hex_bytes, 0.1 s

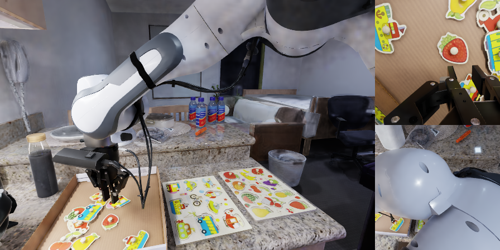R -229 338 469, 0 100 0, -95 0 33, 27. Camera 413, 0 25 97, 100 0 0

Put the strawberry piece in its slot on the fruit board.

8037E880C7FF7FF809B1F
